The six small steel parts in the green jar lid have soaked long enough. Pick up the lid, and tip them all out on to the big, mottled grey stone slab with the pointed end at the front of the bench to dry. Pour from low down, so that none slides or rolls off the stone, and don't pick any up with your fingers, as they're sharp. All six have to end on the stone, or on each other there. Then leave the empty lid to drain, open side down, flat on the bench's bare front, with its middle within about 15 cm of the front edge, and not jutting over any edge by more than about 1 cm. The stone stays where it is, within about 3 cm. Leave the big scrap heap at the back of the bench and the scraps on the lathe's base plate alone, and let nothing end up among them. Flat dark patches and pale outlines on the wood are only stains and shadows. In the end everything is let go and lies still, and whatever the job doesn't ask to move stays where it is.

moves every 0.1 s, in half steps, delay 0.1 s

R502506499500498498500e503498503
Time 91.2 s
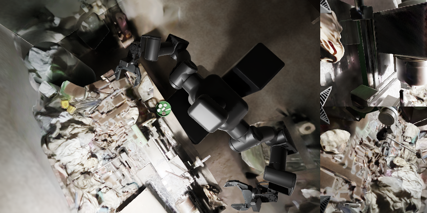C583 R445766311467559426409500542108e530772374 L590769154423558474466498594109e669764235

R511526497503494495500e514490510
R526552494507490489500e531480518
R542576496509486481500e547468526
R558592498508482477500e558454533
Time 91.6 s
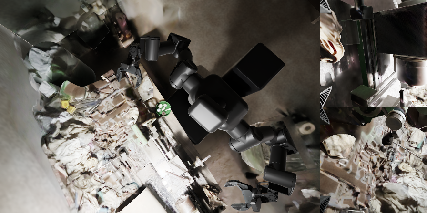C583 R449774309476563427406504535108e535768377 L590769154423558474466498594109e669764235

R576602502505482472500e568440535
R591606507501484469500e574426536
R601602516498490467500e576410535
R608592528494498464500e573396532
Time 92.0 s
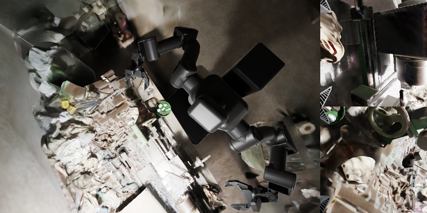C583 R463791309494566425405519524108e546757382 L590769154423558474466498594109e669764235

R608578538494506466500e568386525
R603564550493514468500e562376517
R594550562495522470500e554372507
R579538575498530475500e544372498
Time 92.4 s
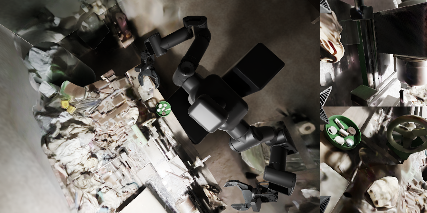C583 R483804315504560420412540527108e559735387 L590769154423558474466498594109e669764235

R565526581501534480500e533376490
R553518587506536483500e525386483
R543510585509534488500e517400481
R533504576508528492500e509418480
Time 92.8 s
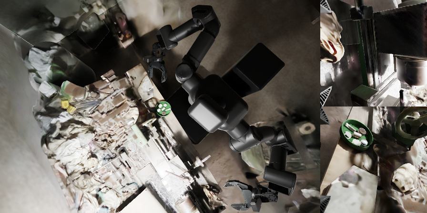C583 R493808330491560421426550546108e565712385 L590769154423558474466498594109e669764235

R524502563508522494500e504440484
R515502541505514495500e502464490
R508502518503506497500e501484494
R503500505
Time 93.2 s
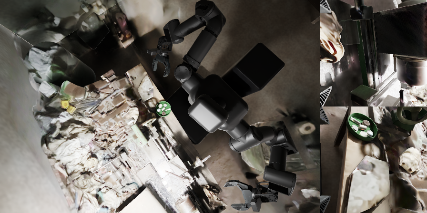C583 R497808340483564425435550557108e566701383 L590769154423558474466498594109e669764235

hold
hold
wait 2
R501502496498504500500e502502499
R503510480494512499500e506508499
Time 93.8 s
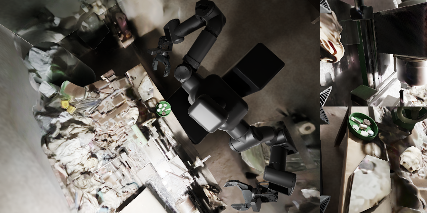C583 R497808341483564425436550558108e567701382 L590769154423558474466498594109e669764235

R506522458489522495500e508516500
R511528439481532491500e513522499
R515534428479540487500e515528497
R524538419476546480500e517530496
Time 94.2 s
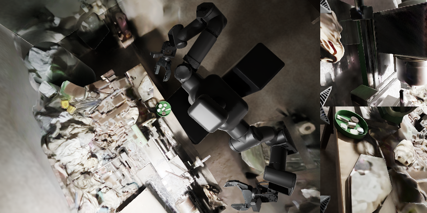C583 R498813333471559425450558565108e569704382 L590769154423558474466498594109e669764235

R531538413476550474500e520532495
R540540411477552468500e520532493
R550538411478550464500e520532493
R558534411479546458500e519530490
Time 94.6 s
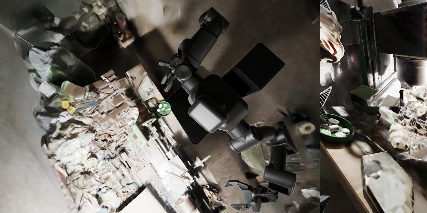C583 R504822317455556431488573567108e572710381 L590769154423558474466498594109e669764235

R564530413482542456500e519526490
R565520419483534459500e516524492
R562514429484526463500e512518493
R549506444488518472500e510514494
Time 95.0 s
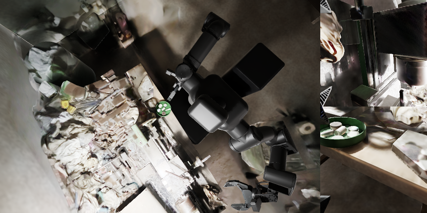C583 R517828301454563437530577556108e576715379 L590769154423558474466498594109e669764235

R531502464494510482500e505508495
R510498484498504493500e502504499
R499498496
hold
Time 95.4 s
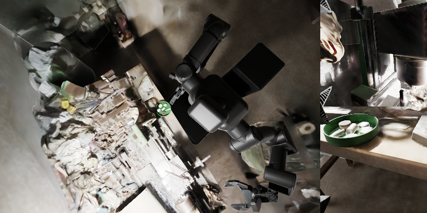C583 R523829296457566438541575551108e577716379 L590769154423558474466498594109e669764235

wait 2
R489504495
R480510491
R476512490e463536526
R481510491498500501500e453530534
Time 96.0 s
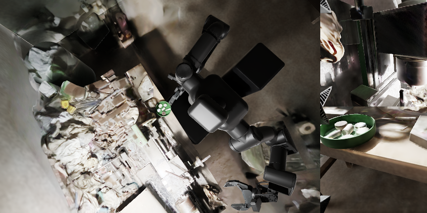C583 R518830295456565438542576550108e575720380 L590769154423558474466498594109e669764235

R490516489
R490522491
R491518496e470528515
R494516499e465524518
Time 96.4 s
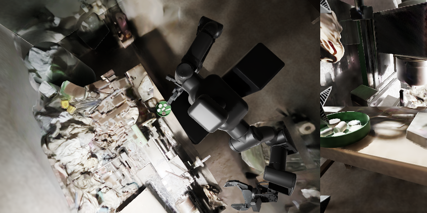C583 R516833293456564437541576549108e570725383 L590769154423558474466498594109e669764235

R501520496
R504516499
R505510503
R509506506e484500508
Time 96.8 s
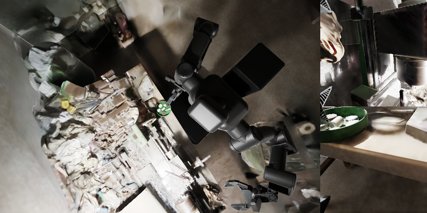C583 R516836293456564437541577549108e565729385 L590769154423558474466498594109e669764235

R513504507e481498510
R517502506
R517502508
R516504510
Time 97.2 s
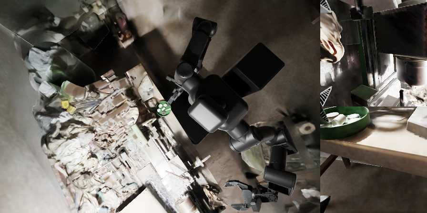C583 R517836294456564437541577549108e564728386 L590769154423558474466498594109e669764235

R516504510
R512496509498502501500
R508488508494502507500
R504478507484504515500e498494501
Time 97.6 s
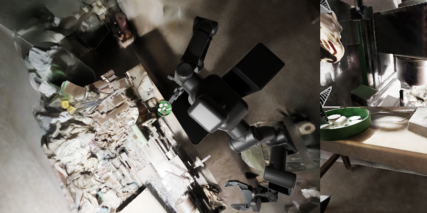C583 R519834295454562436540579547108e564727386 L590769154423558474466498594109e669764235

R504472507476506521500e500500500
R512474509474506521500
R510472511474508521500
R505476512474508521487
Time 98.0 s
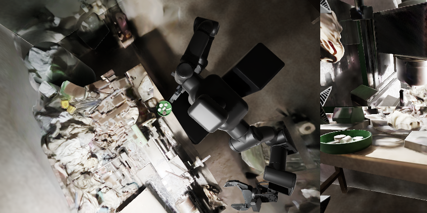C583 R519827296443541429528591530108e566727385 L590769154423558474466498594109e669764235

R506478510474508523487e504534493
R506482508474508523476e499546494
R507484504472506522482
R505488503474506523477
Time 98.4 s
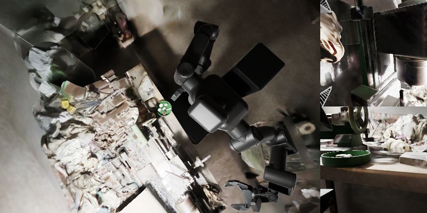C583 R520821298434515427513599509090e567733383 L590769154423558474466498594109e669764235

R503494503476506521484
R502500500487504511490e494536492
R500506500e489516502
R504502499
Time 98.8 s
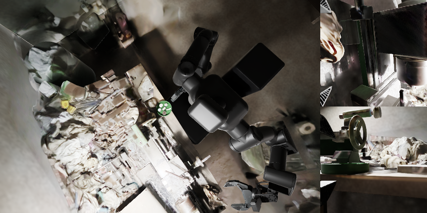C583 R520819298430498429501600495071e569742381 L590769154423558474466498594109e669764235

hold
hold
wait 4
R498504493500502500484
R493506488500502498484
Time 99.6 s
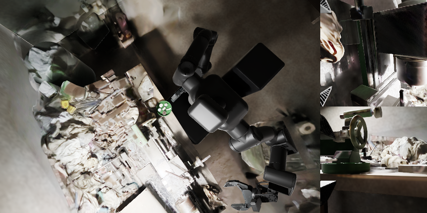C583 R520820298430498428501600495069e568742381 L590769154423558474466498594109e669764235

R491506487500504498487e490516500
R490504489500504500495e487520501
R493504486498504500500
R494502490
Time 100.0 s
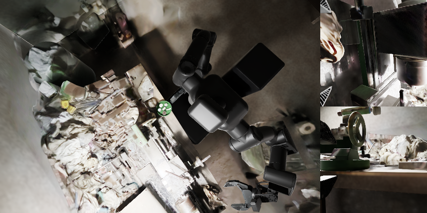C583 R519821296429499430502600496055e567745381 L590769154423558474466498594109e669764235

R494504492500502500487
R493504494500502500487e487514503
R493502494500504500491e485516503
R496500491
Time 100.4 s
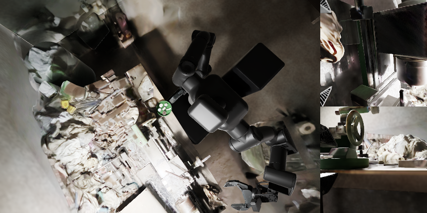C583 R518822295427499431502600496044e566747380 L590769154423558474466498594109e669764235

R494500490
R492500492500502500500
R493500494
R495498495500504500500e490512500
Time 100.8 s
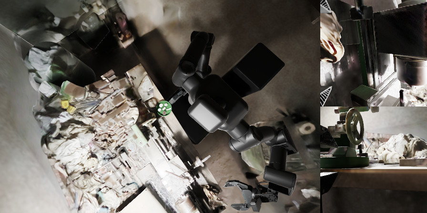C583 R517822294427499432503600496043e565748380 L590769154423558474466498594109e669764235

R495500495e487512501
R496498491498502501491
R495498495500502502491
R495500497500502500494
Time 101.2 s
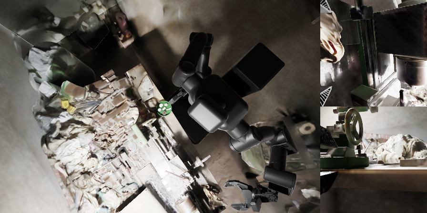C583 R517822293426499433502600495039e564750380 L590769154423558474466498594109e669764235

R497500495
R495498495
R495498495e487510501
R493498494500504500500e487512501
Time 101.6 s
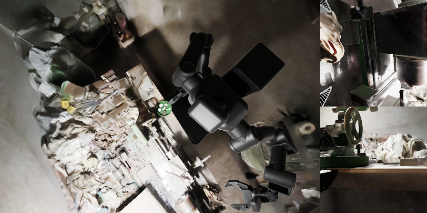C583 R516823292425499434503600496035e564750380 L590769154423558474466498594109e669764235

R496498491
R496498493
R497498497500502500465
R496498499500502500465
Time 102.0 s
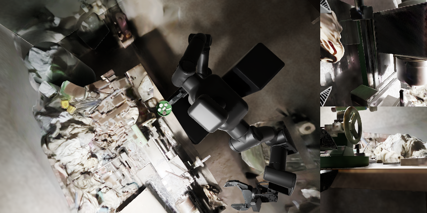C583 R516823292424499435503600496025e563752380 L590769154423558474466498594109e669764235

R497498497500500500476
R498500500500500500480
R498500500500500500480
R498500500500500500480
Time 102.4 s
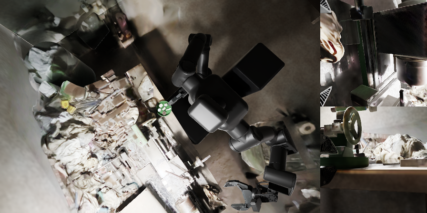C583 R516822291424499435502600496021e563751380 L590769154423558474466498594109e669764235

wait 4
R500492500
R500482500
R499464506
R495452511
R488448524
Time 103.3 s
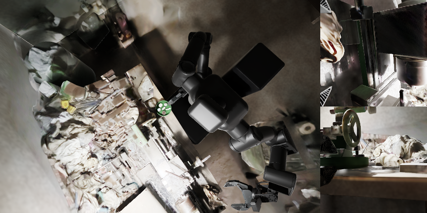C583 R515818292424500435503600496021e562748382 L590769154423558474466498594109e669764235

R481448535
R488468524
R498486508
R500494500
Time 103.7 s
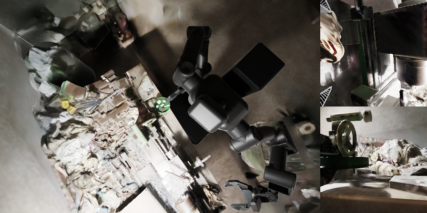C583 R512811296424500435503600496021e559741386 L590769154423558474466498594109e669764235

R500494500
R500494500
R500494500
R500496500
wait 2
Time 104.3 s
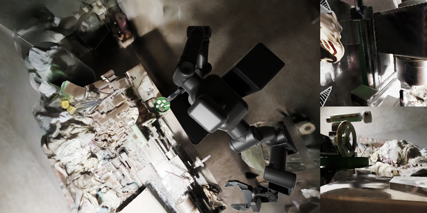C583 R512811296424499435503600496021e558741386 L590769154423558474466498594109e669764235

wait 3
R492496508501496502490
R484494517505490503490
R481494520507488504490
R481494520507488504490
R481494520507490504490
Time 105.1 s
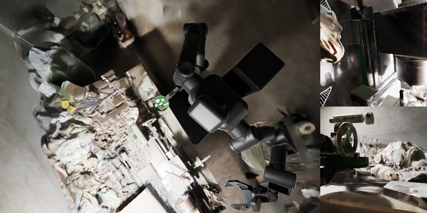C583 R509809299429499430500600499021e552738389 L590769154423558474466498594109e669764235

R486496515503494503490
R486496515504494501490
R484496517504492501490
R481494520505492503490
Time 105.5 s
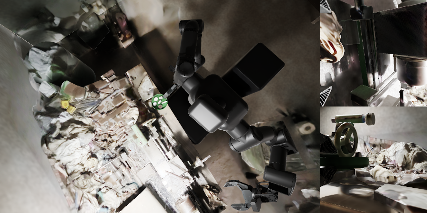C583 R506808303433500426498600502021e546734391 L590769154423558474466498594109e669764235

R481494520505492503490
R479494520505492503490
R479494520505492503490
R479494520503492503490
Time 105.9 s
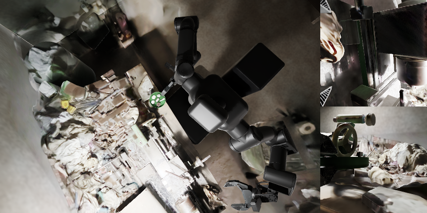C583 R502807307438501422494600506021e538729393 L590769154423558474466498594109e669764235

R487496513502494500490
R487496513504494501490
R481496518506492501490
R477496519505492503490
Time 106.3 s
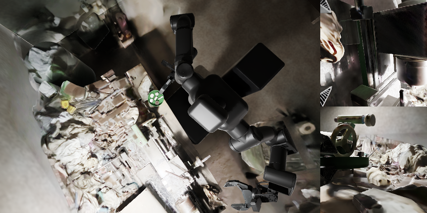C583 R499806310441502419493599508021e532726394 L590769154423558474466498594109e669764235

R479496520505492503490e475476500
R479496520505492503490
R478498522505492503490
R478498522505492503490
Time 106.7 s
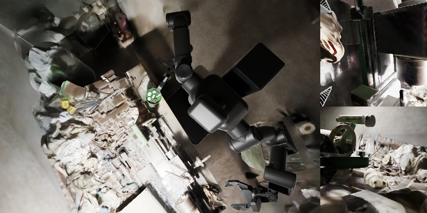C583 R494804313446503416489599510021e527721394 L590769154423558474466498594109e669764235

R488500516504494501490
R487500513506494501490
R481500518506494501490
R476500521505492503490
